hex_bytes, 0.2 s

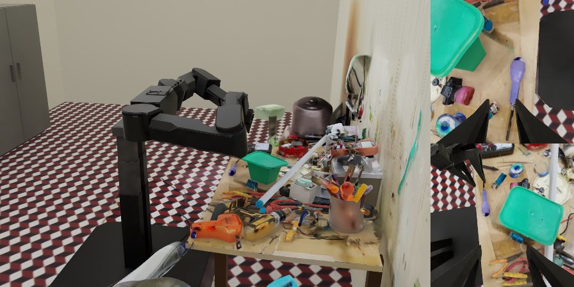R 104 572 1732, 17 85 50, 95 0 -31, 55. L 89 712 1913, 16 78 -60, -96 25 7, 31. Base. Camera 818, 0 34 94, 100 0 0

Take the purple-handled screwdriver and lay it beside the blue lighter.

80080080080080080070F8087F27EF80D8037FEAD6800800800
